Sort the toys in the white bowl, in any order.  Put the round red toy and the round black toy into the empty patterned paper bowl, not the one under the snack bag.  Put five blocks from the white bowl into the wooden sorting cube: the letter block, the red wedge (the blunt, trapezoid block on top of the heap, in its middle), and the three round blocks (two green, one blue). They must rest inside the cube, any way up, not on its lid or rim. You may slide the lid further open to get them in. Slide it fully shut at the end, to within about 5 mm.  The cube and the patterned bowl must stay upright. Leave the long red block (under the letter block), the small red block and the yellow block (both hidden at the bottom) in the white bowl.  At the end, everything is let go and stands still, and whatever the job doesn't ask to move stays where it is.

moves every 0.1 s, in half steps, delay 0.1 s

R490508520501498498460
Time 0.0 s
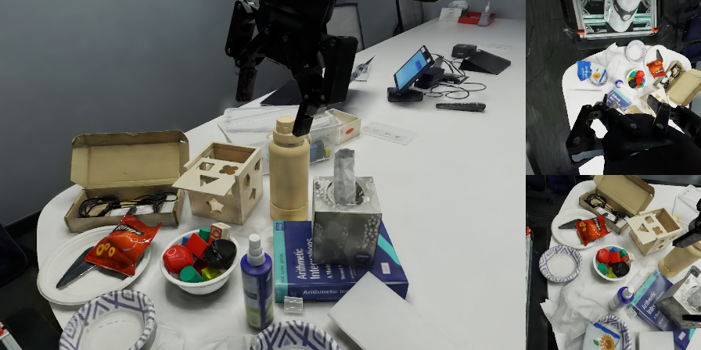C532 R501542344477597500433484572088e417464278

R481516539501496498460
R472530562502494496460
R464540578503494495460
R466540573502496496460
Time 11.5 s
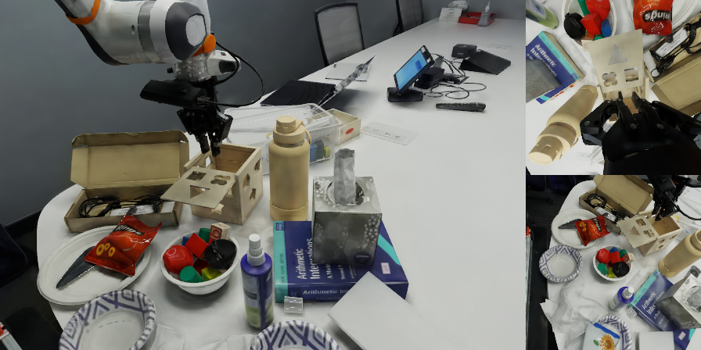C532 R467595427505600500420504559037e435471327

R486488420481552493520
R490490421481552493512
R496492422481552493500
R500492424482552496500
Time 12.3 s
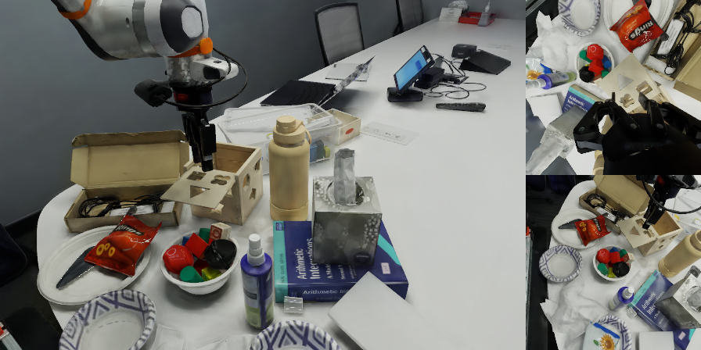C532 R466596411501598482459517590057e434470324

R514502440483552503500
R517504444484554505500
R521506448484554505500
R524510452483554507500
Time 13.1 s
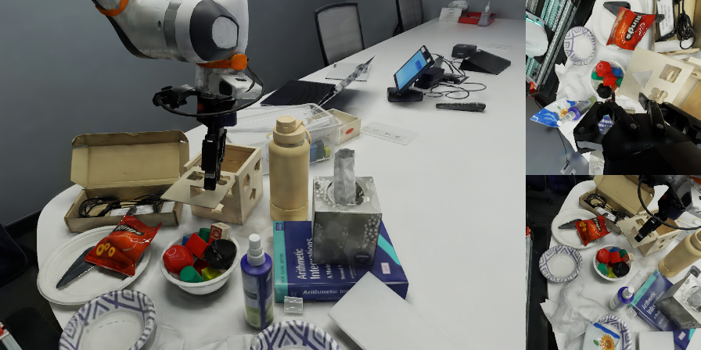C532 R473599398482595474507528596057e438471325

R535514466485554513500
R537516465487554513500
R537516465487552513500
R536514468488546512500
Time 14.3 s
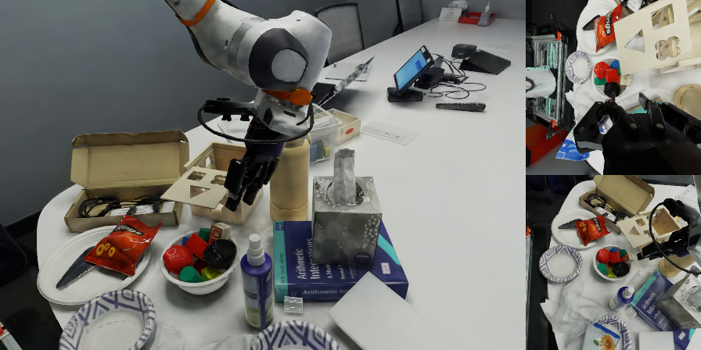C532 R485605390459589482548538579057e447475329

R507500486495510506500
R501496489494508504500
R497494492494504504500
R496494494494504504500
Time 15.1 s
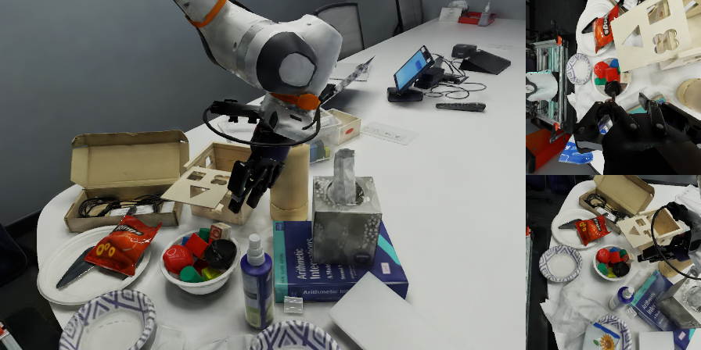C532 R486605388457588482551540576057e449476329

R500498496
hold
hold
hold
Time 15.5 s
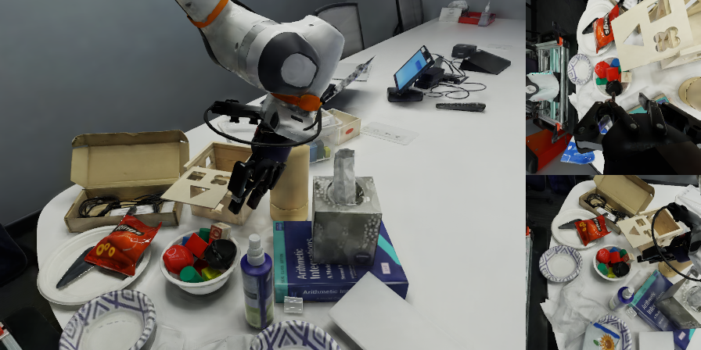C532 R486605388456588482551541576057e449476329

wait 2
R487506509
R476514517502504501500
R468526520504506502500
R462540519506508501500
R465556507505508498500
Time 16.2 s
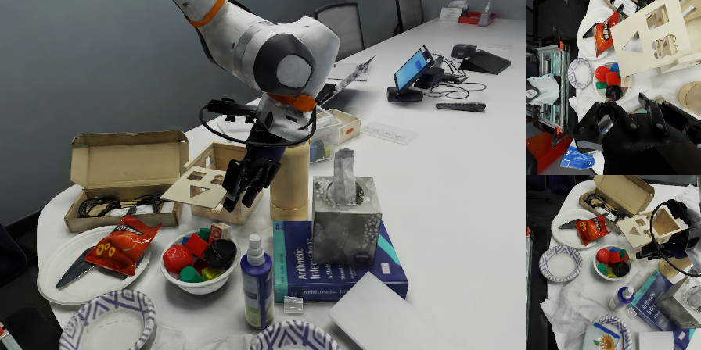C532 R482606391454587484552541575057e449476329

R470562498506506496500
R478552494504504496500
R484546492503502495500
R487538494
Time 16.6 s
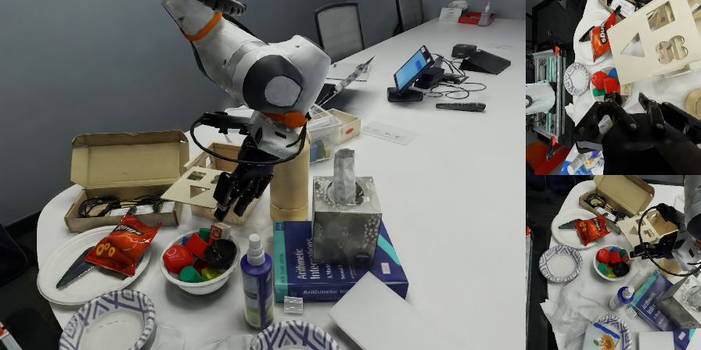C532 R478613390453587486553541574057e449477331

R488536496
R488534496
R490528497
R491526496
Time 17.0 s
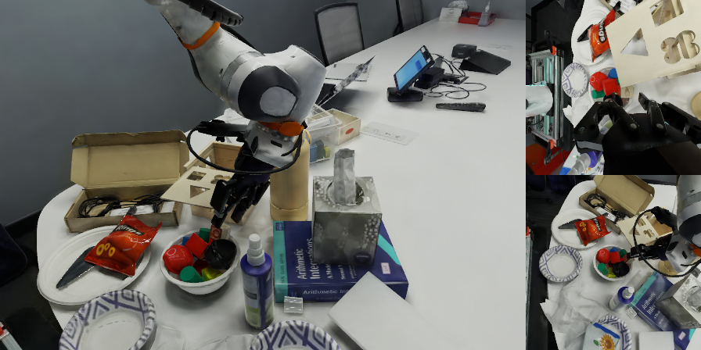C532 R477616390453587486554541574057e449478332

R491526496504500496500
R490528493504500496500
R490528493504498496500
R492524494504498496500
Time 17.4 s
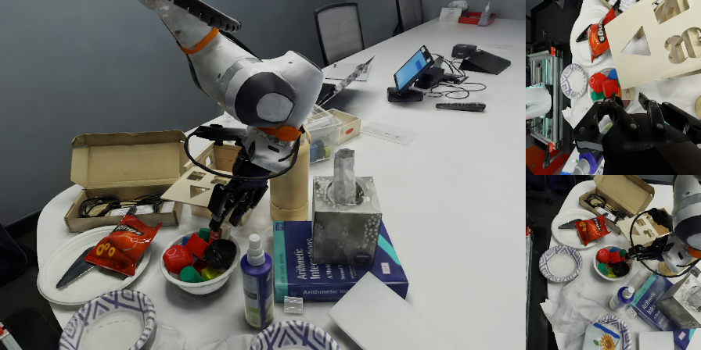C532 R476618390452587486555541573057e450478332

R496518496504496496500
R497514496504496496500
R499512497504496496500
R499512497504496496500
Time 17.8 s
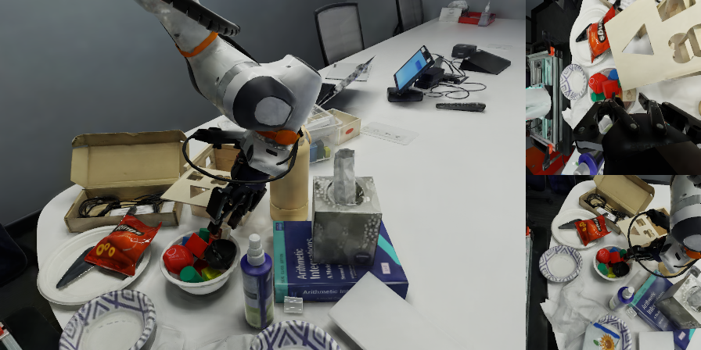C532 R475619389453587487555541573057e449478332

R499510497504498496500
R500508496
R502502496
R502498496500500500460
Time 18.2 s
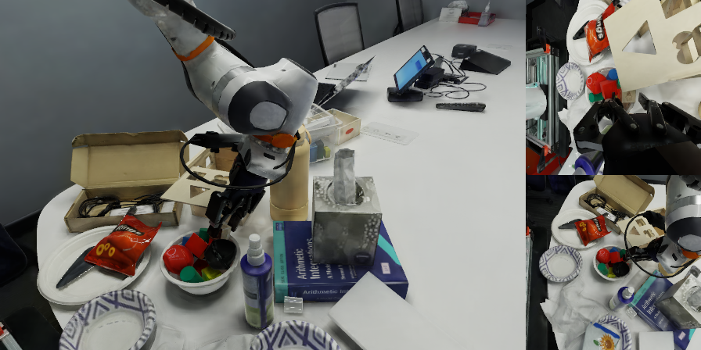C532 R475621389454588487554539574057e449478333

R503494499500500500460
R500494500500500500460
R500494500500500500460
R499494502500500500464
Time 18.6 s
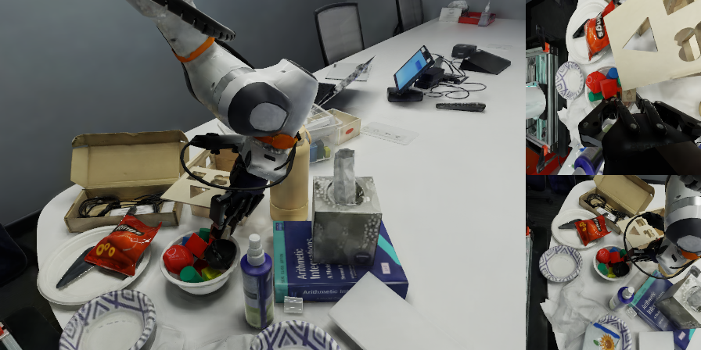C532 R475621389455588487555539574030e449478333

R499494502500500500470
R498496499500500500470
R498498499500500500471
hold
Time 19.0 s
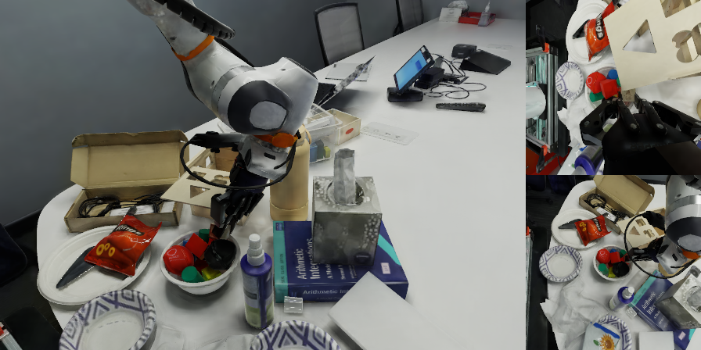C532 R475620389455588488555538575030e449478332

hold
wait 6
R508484497
R516468495
R530442493
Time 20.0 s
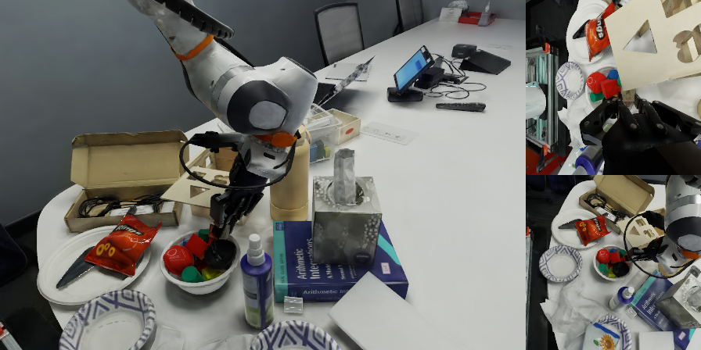C532 R476620389455588488555538575030e448477331

R542420487
R544396497496494498490
R545380509496488496490
R525392530495476488490
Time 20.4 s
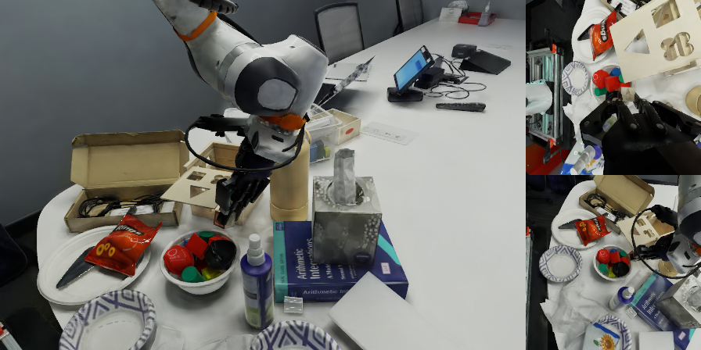C532 R480607389455589488553537576029e446474327

R507412546495466482490
R488442556495458478490
R474464561494454475490
R473478560494454475490
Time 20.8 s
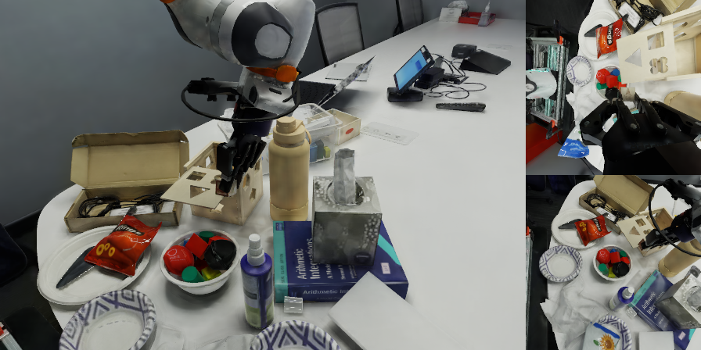C532 R479595396467593482541531586029e442471324

R480486559497454474490
R491490560500454473490
R498492564504454473490
R500494567506454474490
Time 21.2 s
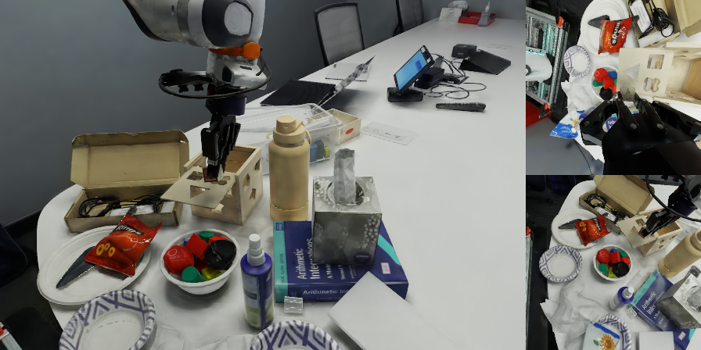C532 R473593404483596476523528593029e438471326

R504496569508452475490
R505498572510450476490
R508500573511450477490
R509504576512448479490
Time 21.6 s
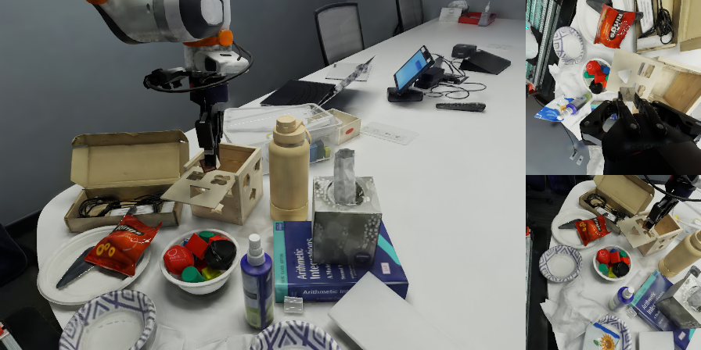C532 R471592412497597478506522597029e435471327

R509506578512448479490
R509510580514448480490
R509514585514450480490
R510518583515452483490
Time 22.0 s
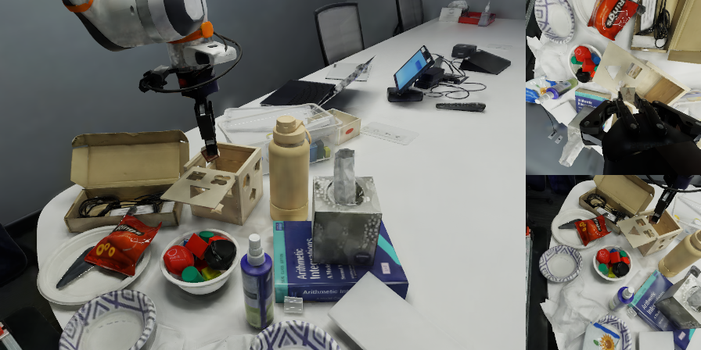C532 R470591423513598488481514597029e433471328

R511520577512458484490
R511520568511464487490
R513518551507474490490
R511518546506478492490
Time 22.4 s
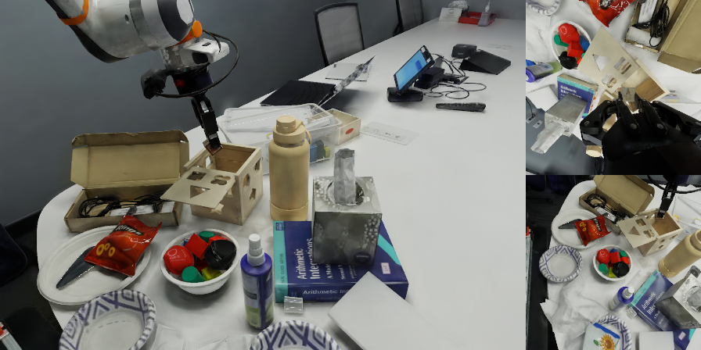C532 R470592431520598497465510593029e433472330

R512516544505482494490
R511514541505484494490
R509514540503484495490
R509514540503486495490
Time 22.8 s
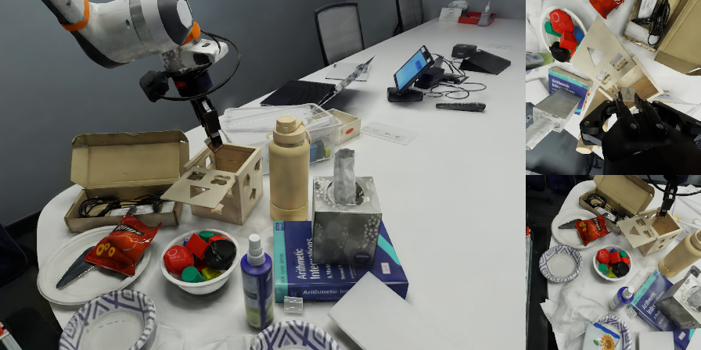C532 R471592435522598501459508591029e433473331

R510514543503486495490
R511514546503486495490
R512514539503488495490
R510514534502492496490
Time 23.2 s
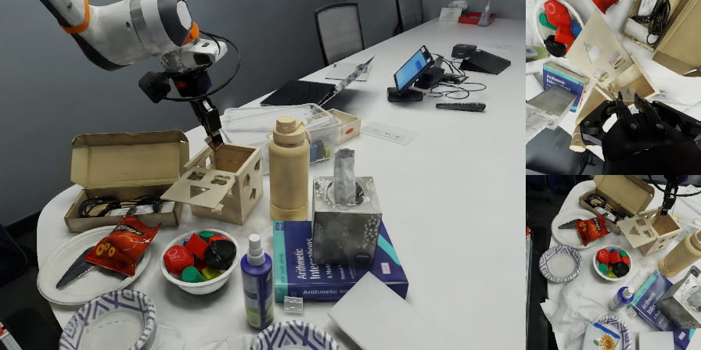C532 R471592437523597503455507589029e433473331

R511514528502494496490
R512512526500494496490
R510512525500494496490
R510512525
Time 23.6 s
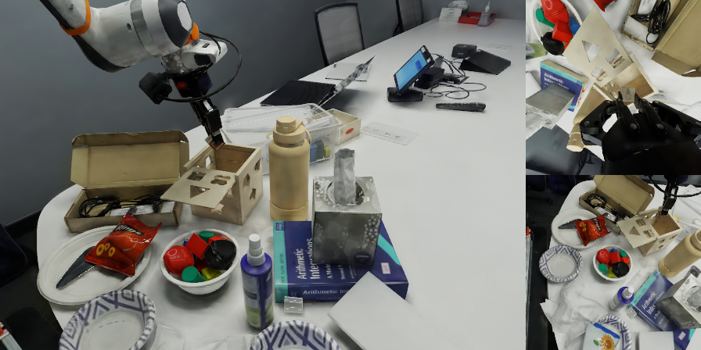C532 R471593438523597504454507589029e433474332

R509512522
R507510517
R506506510
R503500504
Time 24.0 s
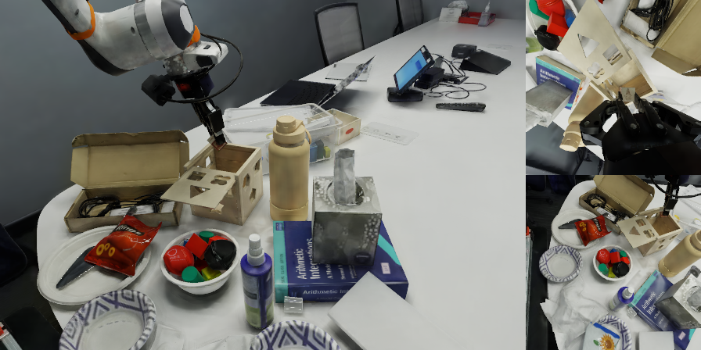C532 R472594441525597504452508588029e434475334

R503496499
R500494496
R501496494
R501496494
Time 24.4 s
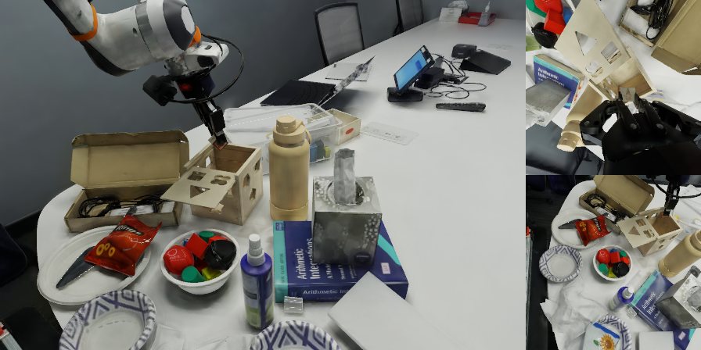C532 R472594441525597505452508587029e434476335

R499496493
R499496493
R498496495
R498496495
